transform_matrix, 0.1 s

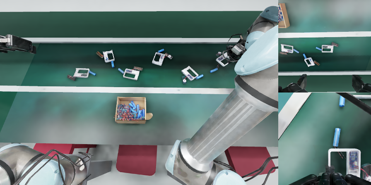R 630 -524 63, 0 0 -100, 80 60 0, 2. L 370 369 424, 47 0 -88, -1 100 0, 88. Camera 79 -25 766, 42 4 -91, 5 -100 -2
right matrix: -0.600 0.800 0.002 0.630 0.800 0.600 0.002 -0.524 0.001 0.003 -1.000 0.063; gripper: 0.002
left matrix: -0.882 -0.006 0.472 0.370 -0.005 1.000 0.002 0.369 -0.472 -0.001 -0.882 0.424; gripper: 0.088

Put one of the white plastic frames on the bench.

right matrix: -0.598 0.801 0.000 0.581 0.801 0.598 0.003 -0.526 0.002 0.002 -1.000 0.067; gripper: 0.000
